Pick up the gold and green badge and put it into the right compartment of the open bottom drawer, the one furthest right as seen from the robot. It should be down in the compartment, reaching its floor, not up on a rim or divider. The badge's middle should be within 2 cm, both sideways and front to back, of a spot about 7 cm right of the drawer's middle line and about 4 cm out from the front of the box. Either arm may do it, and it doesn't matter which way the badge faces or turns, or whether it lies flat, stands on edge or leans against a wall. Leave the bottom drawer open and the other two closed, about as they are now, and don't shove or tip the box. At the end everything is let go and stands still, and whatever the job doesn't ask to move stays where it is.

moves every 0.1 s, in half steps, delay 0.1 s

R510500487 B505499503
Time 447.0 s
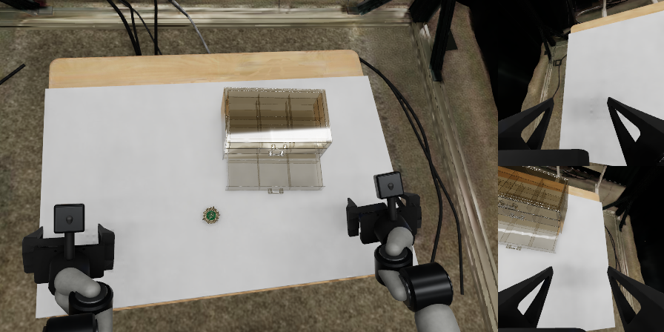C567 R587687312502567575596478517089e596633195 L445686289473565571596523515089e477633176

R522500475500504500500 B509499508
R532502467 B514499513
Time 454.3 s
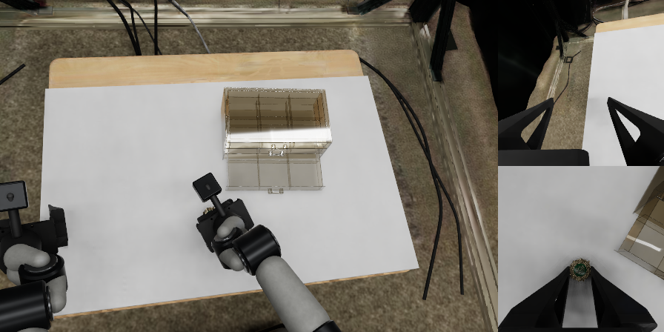C567 R508715305471587541582500557034e562634223 L423686295463565566593523529089e471633188

R500500500500500500491
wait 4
R525482502500506500490
R547464503500510500490
R577448508501516498490
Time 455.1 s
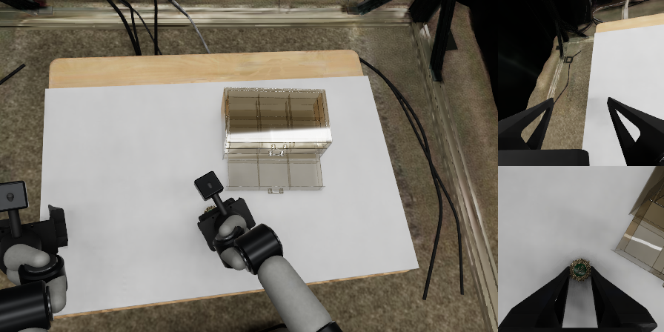C567 R509712306471586542583501556034e563634222 L423686295463565566593523529089e471633188

R597446506499520497490
R605452513499526497490
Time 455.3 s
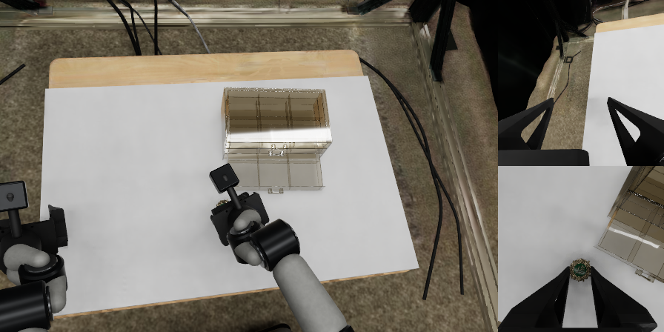C567 R517706308474586544586501551034e567636219 L423686295463565566593523529089e471633188

R605454521501530498490
R601468532501532498490
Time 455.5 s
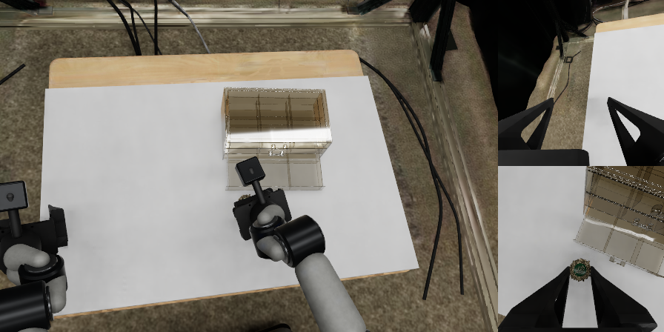C567 R528700310479586546591500542034e571637217 L423686295463565566593523529089e471633188

R597480544498532499490
R591492556498532499490
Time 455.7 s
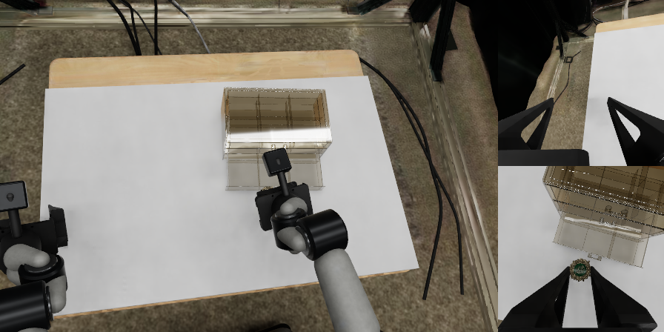C567 R539698314485586549595500531034e571638216 L423686295463565566593523529089e471633188

R579494567500528500490e469482545
R566496578502524501490e469472559
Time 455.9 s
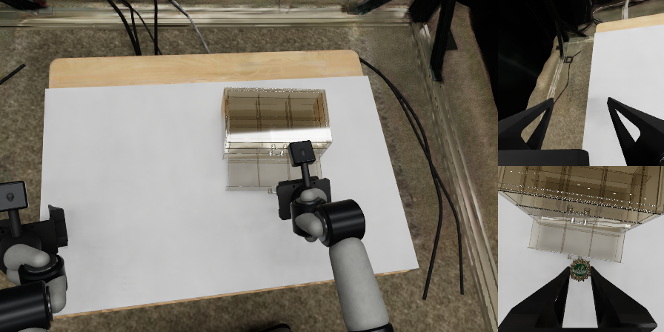C567 R552698321493587549599499517034e569636221 L423686295463565566593523529089e471633188

R556500581501522503490
R525512554501512503490
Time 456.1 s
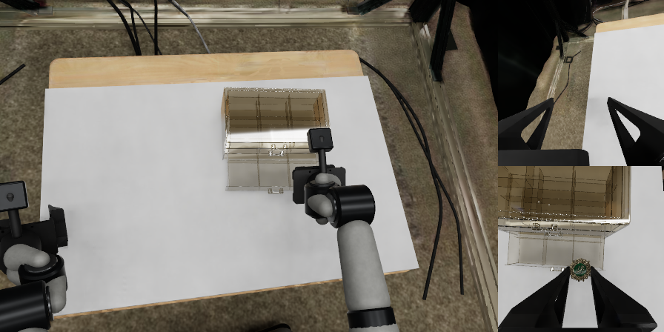C567 R558699327496587549599498510034e567634225 L423686295463565566593523529089e471633188

R506522527
R492520506
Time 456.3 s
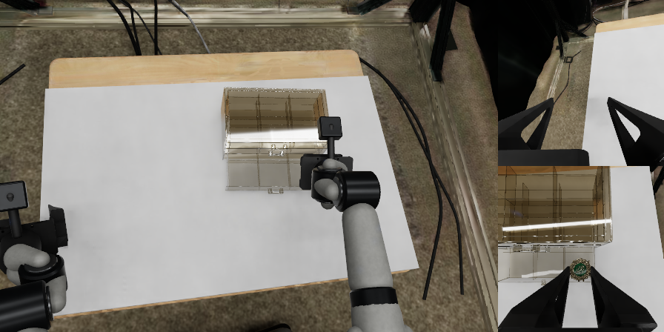C567 R560699333498586551600499506034e566631230 L423686295463565566593523529089e471633188

R498514493
hold
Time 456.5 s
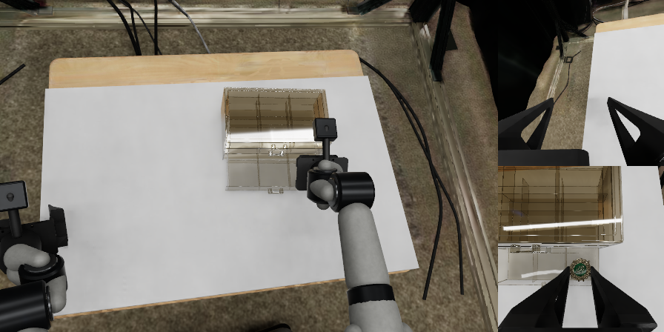C567 R560702332497586550600499507034e566630231 L423686295463565566593523529089e471633188

hold
hold
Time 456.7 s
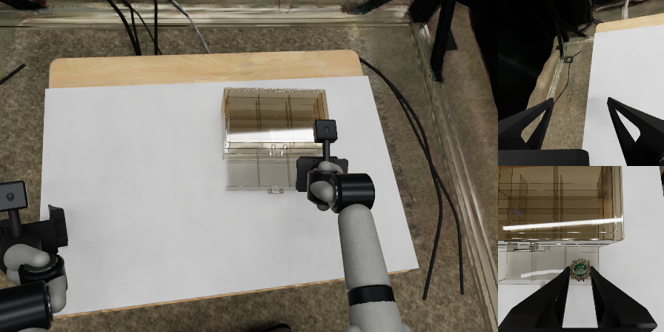C567 R560702332497587550600499507034e566630231 L423686295463565566593523529089e471633188

R499516502
R499530502
R498534499
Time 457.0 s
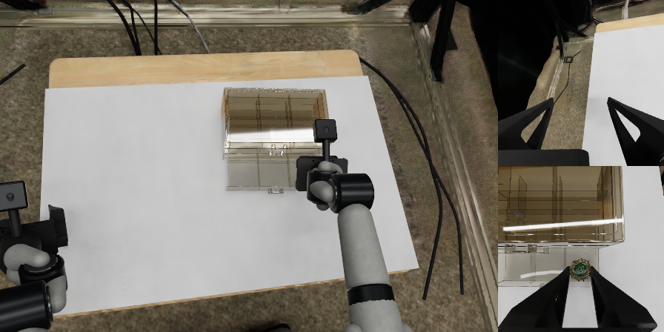C567 R560704332497586550600499507034e566630232 L423686295463565566593523529089e471633188

R497526501
R496510505
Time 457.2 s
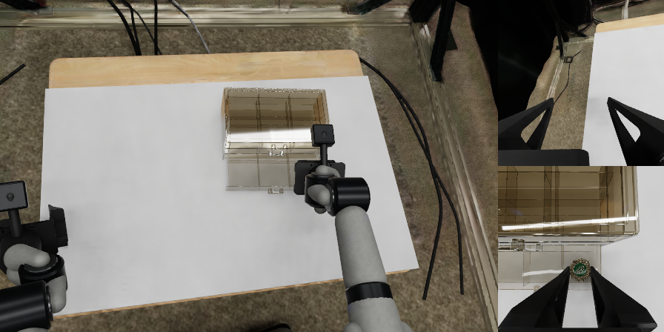C567 R560708332497587550600499507034e566629233 L423686295463565566593523529089e471633188

R496506505
R498510506
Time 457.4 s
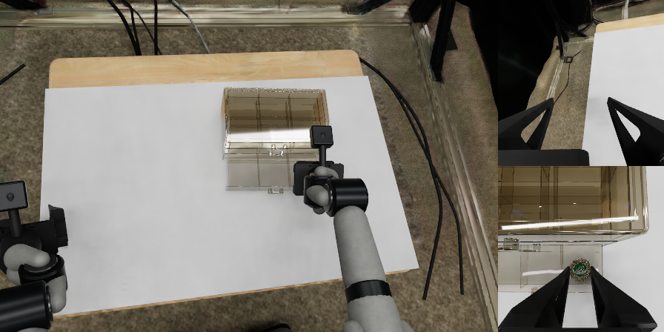C567 R560709332497587550600499507034e565628234 L423686295463565566593523529089e471633188

R499514502
R499508502
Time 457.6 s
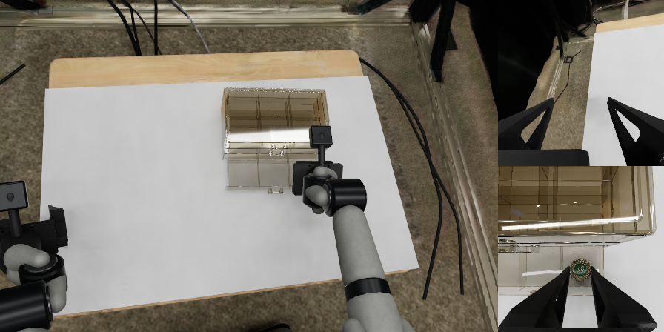C567 R560711332497587550600499507034e565628235 L423686295463565566593523529089e471633188

R497506503
R497510503
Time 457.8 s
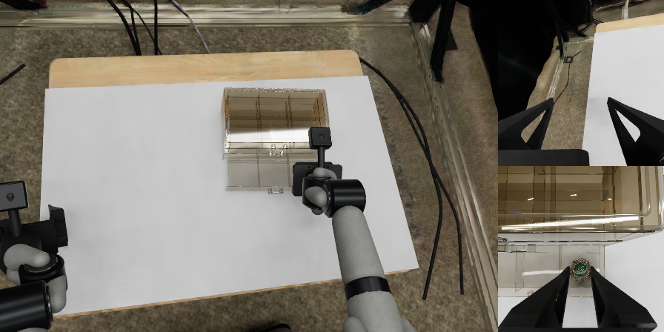C567 R560711332497587550600499507034e565627236 L423686295463565566593523529089e471633188

R498510499
hold
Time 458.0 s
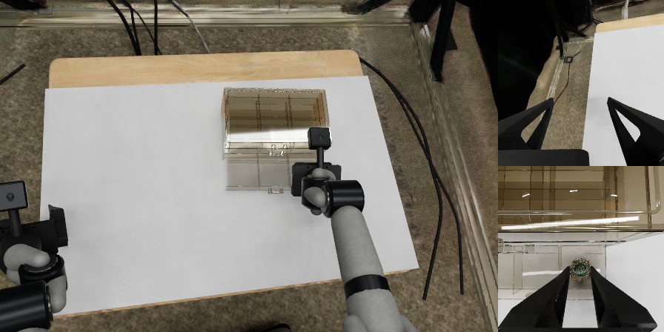C567 R560713332497587550600499507034e565626237 L423686295463565566593523529089e471633188

hold
hold
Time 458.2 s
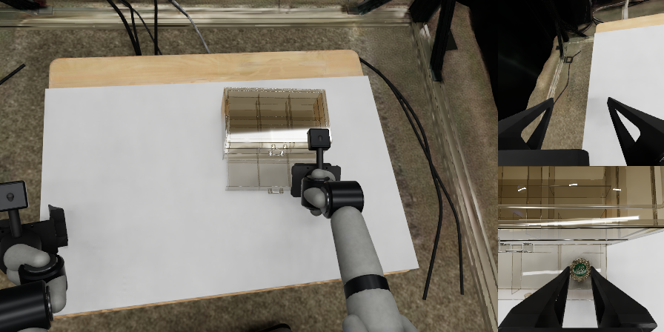C567 R560713332497586550600499507034e565626237 L423686295463565566593523529089e471633188

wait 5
R500500500500500500514
R500500500500502500508
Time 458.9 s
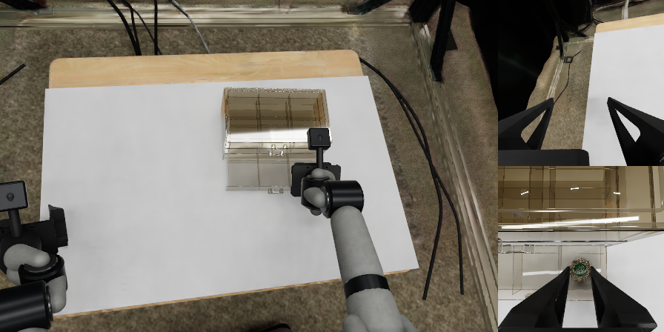C567 R560713332497586550600499507035e565626237 L423686295463565566593523529089e471633188

R500500500500502500505
hold
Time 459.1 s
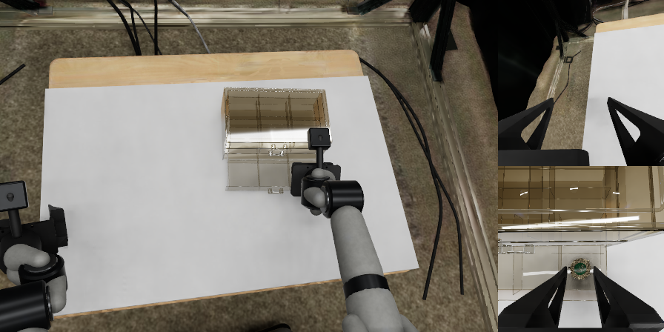C567 R559713332497586550600500506042e565626237 L423686295463565566593523529089e471633188

hold
hold
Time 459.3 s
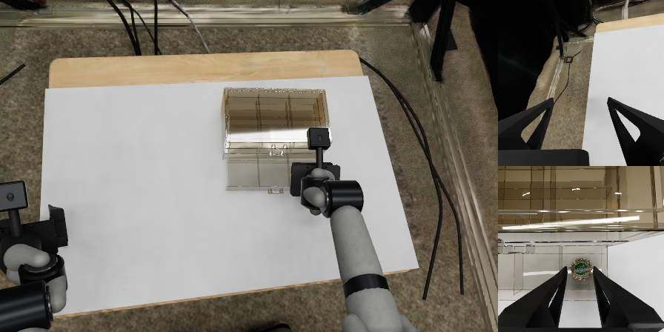C567 R559713332497586550600500506042e565626237 L423686295463565566593523529089e471633188

R500476500
R500452500
R499428489
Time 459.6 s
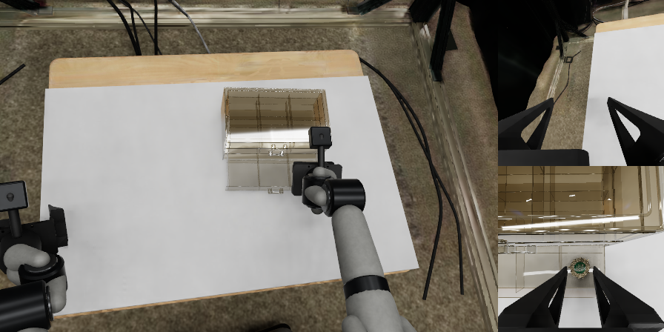C567 R560710333497587550600500506042e565628235 L423686295463565566593523529089e471633188

R500426473
R506444462
